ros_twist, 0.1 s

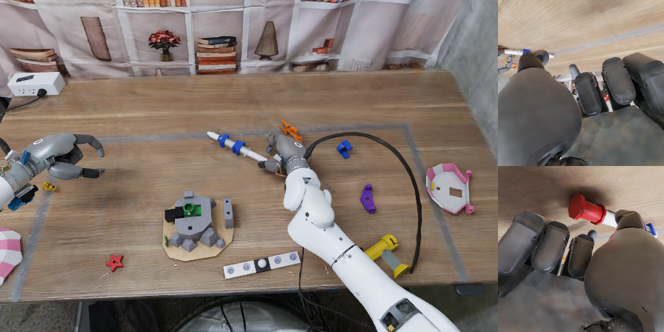R 644 -101 28, 29 41 -86, -81 58 0, 37, tips -49 -141 234, -48 -187 234, -14 -138 140, 5 -143 133, 21 -150 124. L 564 303 154, 10 -49 -86, 98 19 0, 35, tips -67 146 221, -66 190 221, -32 150 130, -10 154 129, 2 168 110. Camera 34 -9 875, 57 -4 -82, -7 -100 0

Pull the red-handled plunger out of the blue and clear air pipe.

right_twist: {linear: {x: 0.004, y: 0.006, z: -0.015}, angular: {x: 0.00, y: 0.00, z: 0.00}}
right_gripper: {position: 0.040}
right_thumb: {thumb_x: 0.000, thumb_y: 0.000, thumb_z: 0.000}
right_index: {index_x: 0.000, index_y: 0.000, index_z: 0.000}
right_middle: {middle_x: 0.000, middle_y: 0.000, middle_z: 0.000}
right_ring: {ring_x: 0.000, ring_y: 0.000, ring_z: 0.000}
right_little: {little_x: 0.000, little_y: 0.000, little_z: 0.000}
left_twist: {linear: {x: 0.000, y: 0.000, z: 0.000}, angular: {x: 0.00, y: 0.00, z: 0.00}}
left_gripper: {position: 0.037}
left_thumb: {thumb_x: 0.000, thumb_y: 0.000, thumb_z: 0.000}
left_index: {index_x: 0.000, index_y: 0.000, index_z: 0.000}
left_middle: {middle_x: 0.000, middle_y: 0.000, middle_z: 0.000}
left_ring: {ring_x: 0.000, ring_y: 0.000, ring_z: 0.000}
left_little: {little_x: 0.000, little_y: 0.000, little_z: 0.000}
